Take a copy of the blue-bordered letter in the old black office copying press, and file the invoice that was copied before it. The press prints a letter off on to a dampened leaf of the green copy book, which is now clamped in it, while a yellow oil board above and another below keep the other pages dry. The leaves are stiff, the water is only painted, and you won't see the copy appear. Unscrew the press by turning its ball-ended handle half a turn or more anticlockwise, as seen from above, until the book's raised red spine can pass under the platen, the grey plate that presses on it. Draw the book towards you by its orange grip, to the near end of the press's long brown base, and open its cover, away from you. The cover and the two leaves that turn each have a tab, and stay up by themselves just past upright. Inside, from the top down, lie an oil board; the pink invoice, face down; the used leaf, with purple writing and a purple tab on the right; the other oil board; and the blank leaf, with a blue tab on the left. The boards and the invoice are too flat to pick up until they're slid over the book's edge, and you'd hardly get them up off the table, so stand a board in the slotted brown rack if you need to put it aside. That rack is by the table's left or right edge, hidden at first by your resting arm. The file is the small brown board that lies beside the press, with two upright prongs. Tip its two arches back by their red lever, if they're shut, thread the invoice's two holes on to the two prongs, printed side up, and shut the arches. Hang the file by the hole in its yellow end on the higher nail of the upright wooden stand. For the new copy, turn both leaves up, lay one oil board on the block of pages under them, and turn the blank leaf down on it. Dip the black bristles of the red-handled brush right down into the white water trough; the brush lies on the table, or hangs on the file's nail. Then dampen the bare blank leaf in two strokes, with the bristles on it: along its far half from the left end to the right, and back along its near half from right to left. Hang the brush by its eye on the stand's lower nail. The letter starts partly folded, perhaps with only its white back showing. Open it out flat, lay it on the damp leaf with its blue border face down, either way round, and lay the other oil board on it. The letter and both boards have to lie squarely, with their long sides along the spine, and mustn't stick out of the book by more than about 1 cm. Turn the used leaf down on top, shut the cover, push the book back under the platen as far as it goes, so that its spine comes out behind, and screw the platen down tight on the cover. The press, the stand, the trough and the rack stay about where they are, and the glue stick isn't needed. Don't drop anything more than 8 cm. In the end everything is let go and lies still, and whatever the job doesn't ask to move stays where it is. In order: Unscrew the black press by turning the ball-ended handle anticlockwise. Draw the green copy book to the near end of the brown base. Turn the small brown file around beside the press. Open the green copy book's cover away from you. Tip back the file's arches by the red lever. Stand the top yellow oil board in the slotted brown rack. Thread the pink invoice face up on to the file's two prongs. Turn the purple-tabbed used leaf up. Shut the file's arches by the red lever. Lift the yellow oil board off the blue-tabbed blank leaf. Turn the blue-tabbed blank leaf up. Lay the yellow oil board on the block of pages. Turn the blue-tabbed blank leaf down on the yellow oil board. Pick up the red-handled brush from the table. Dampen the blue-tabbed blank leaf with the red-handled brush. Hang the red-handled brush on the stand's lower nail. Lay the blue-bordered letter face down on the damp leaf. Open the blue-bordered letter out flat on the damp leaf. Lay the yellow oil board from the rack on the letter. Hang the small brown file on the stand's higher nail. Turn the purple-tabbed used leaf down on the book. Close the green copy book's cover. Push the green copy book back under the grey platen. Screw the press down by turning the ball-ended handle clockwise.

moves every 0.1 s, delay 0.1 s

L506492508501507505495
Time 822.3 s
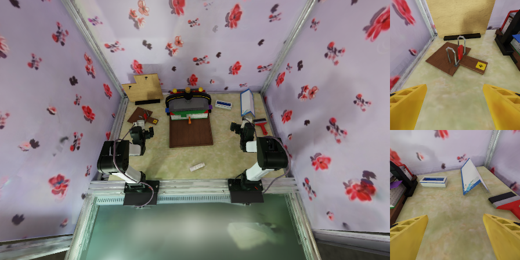C559 R578718394509542590599504489094 L412722385477544587597512520093

L512484517503513510495
L517476525504518514492
L520469531506522516494
L522469532507523517492
L524473530506524518495
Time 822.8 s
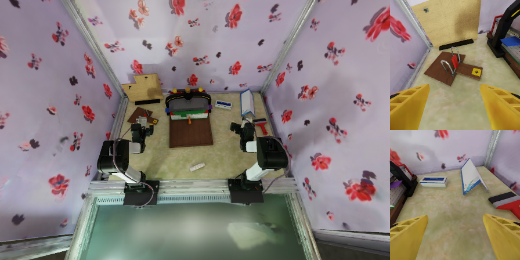C559 R578718394509542590599504489094 L415716391485538591597523506082

L524476528505525518492
L525474528506525518495
L525474528507525519492
L526476526507525519495
L526478525506525519492
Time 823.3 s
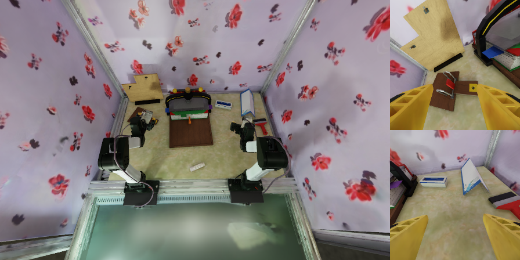C559 R578718394509542590599504489094 L423708401504530595588543482071

L526478524507524518495
L526478523507524518492
L526480521507524518495
L527481520507524518492
L527482519508525518494
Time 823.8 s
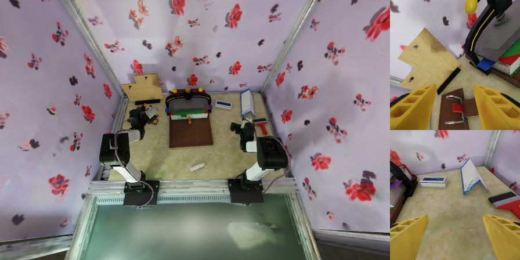C559 R578718394509542590599504489094 L431700410524525594570563465059

L527483518508525518492
L527483517508524518495
L528483515509524517493
L528484514509524517495
L528486513509524517500
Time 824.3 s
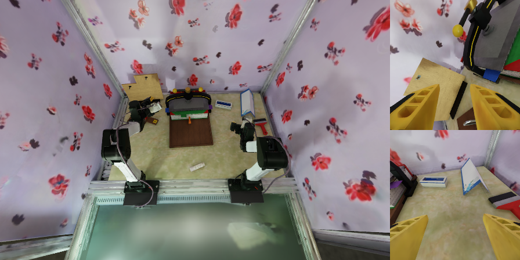C559 R578718394509542590599504489094 L438692417543522588544580459048

L529488512509525517500
L530489510509525517500
L531490509509525516500
L531493508509525516500
L530495507509524515500
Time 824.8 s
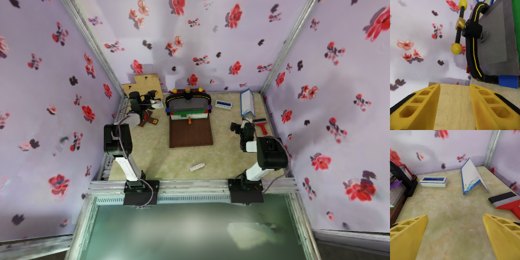C559 R578718394509542590599504489094 L446686424560521577515592463047

L523499503506519511500
L521502501505518510500
L519503501505517509500
L519502503505516508500
L517503500503513506500
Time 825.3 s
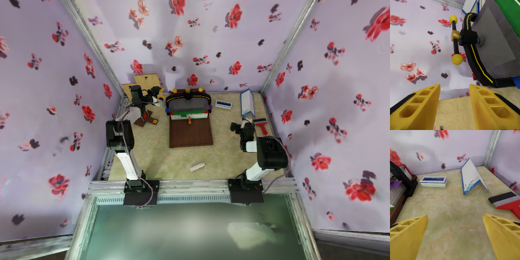C559 R578718394509542590599504489094 L451684428571523566494596472047

L516504499503513505500
L515504500503513505500
L515504503504513505500
L515504502504513505500
L514504500502512504500
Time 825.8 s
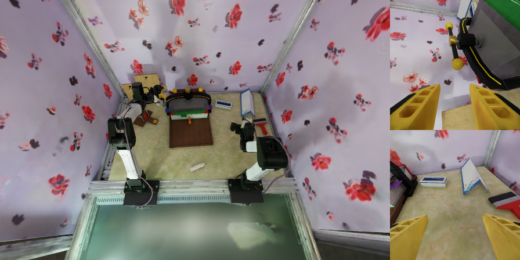C559 R578718394509542590599504489094 L454684430577524560484597481047

L512504498500509503500
L510504497499507501500
L509504496498505500500
L508504497498505499500
L508504497498504499500
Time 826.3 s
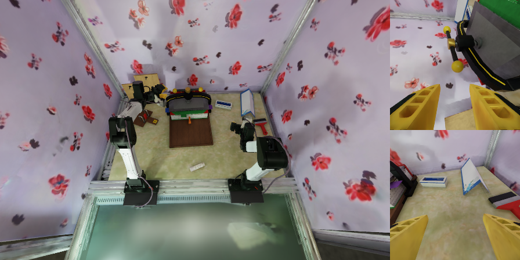C559 R578718394509542590599504489094 L455684430579525556479597485047

L508504497497504499500
L508504498497504499500
L508504498497504499500
L507503498498504499500
L507503498498504499500
L507503498498504499500
L507503498498504499500
L507503498497504499500
L507503498497504499500
L507503498498503499500
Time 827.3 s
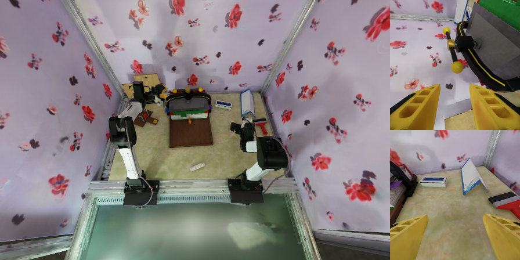C559 R578718394509542590599504489094 L455684430579526555479597485047

L506502498498503499500
L506502498498503499500
L505502498498503499500
L505502499
L505502499
L504502499
L504502499
L504502499
L504502499
L504502499
L504502499
L504501499
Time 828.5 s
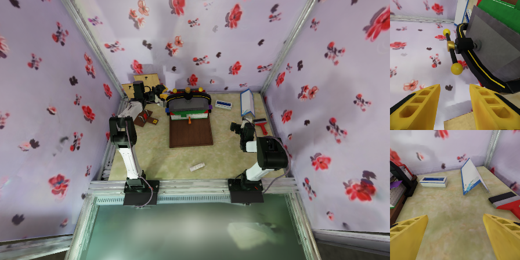C559 R578718394509542590599504489094 L456684430580526554479597484047

L503501499
L503500499
hold
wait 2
L503498496501498500500
L505496492501495499500
